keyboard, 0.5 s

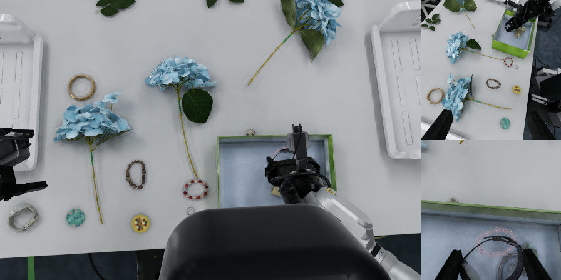R 183 1006 135, -8 81 58, 99 1 13, 71. L -313 731 99, 67 72 18, 33 -7 -94, 88. Camera 1055, 0 98 18, 100 0 0

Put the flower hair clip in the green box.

R> r1 z16
